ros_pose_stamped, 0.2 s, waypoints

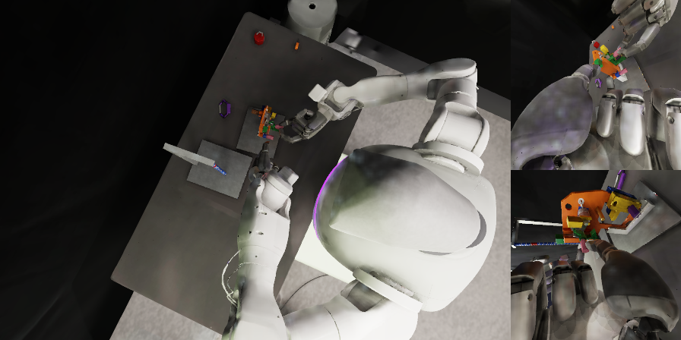R 371 -137 170, 90 40 -18, 24 -80 -55, 11, tips -47 -78 195, -45 -94 194, -29 -70 100, -9 -76 95, 8 -85 85. L 383 -48 230, 15 -94 -32, -6 31 -95, 23, tips -45 81 193, -43 110 192, -23 78 97, -4 79 90, 17 85 83. Camera 347 107 1089, 4 -9 -100, -90 -44 0
right_pose: {position: {x: 0.3707, y: -0.1367, z: 0.1697}, orientation: {x: -0.767, y: 0.067, z: -0.560, w: 0.307}}
right_gripper: {position: 0.0105}
right_thumb: {thumb_x: -0.0473, thumb_y: -0.0780, thumb_z: 0.1948}
right_index: {index_x: -0.0455, index_y: -0.0940, index_z: 0.1945}
right_middle: {middle_x: -0.0292, middle_y: -0.0703, middle_z: 0.1001}
right_ring: {ring_x: -0.0091, ring_y: -0.0756, ring_z: 0.0952}
right_little: {little_x: 0.0085, little_y: -0.0850, little_z: 0.0848}
left_pose: {position: {x: 0.3829, y: -0.0481, z: 0.2297}, orientation: {x: -0.066, y: 0.809, z: -0.582, w: 0.044}}
left_gripper: {position: 0.0225}
left_thumb: {thumb_x: -0.0448, thumb_y: 0.0809, thumb_z: 0.1930}
left_index: {index_x: -0.0426, index_y: 0.1101, index_z: 0.1924}
left_middle: {middle_x: -0.0234, middle_y: 0.0777, middle_z: 0.0972}
left_ring: {ring_x: -0.0037, ring_y: 0.0787, ring_z: 0.0905}
left_little: {little_x: 0.0165, little_y: 0.0853, little_z: 0.0832}

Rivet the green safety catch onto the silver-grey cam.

right_pose: {position: {x: 0.3704, y: -0.1380, z: 0.1705}, orientation: {x: -0.772, y: 0.058, z: -0.558, w: 0.300}}
right_gripper: {position: 0.0000}
right_thumb: {thumb_x: -0.0474, thumb_y: -0.0779, thumb_z: 0.1949}
left_pose: {position: {x: 0.3829, y: -0.0480, z: 0.2298}, orientation: {x: -0.066, y: 0.809, z: -0.582, w: 0.044}}
left_gripper: {position: 0.0249}
left_thumb: {thumb_x: -0.0444, thumb_y: 0.0817, thumb_z: 0.1927}
left_index: {index_x: -0.0423, index_y: 0.1093, index_z: 0.1921}
left_middle: {middle_x: -0.0235, middle_y: 0.0777, middle_z: 0.0971}
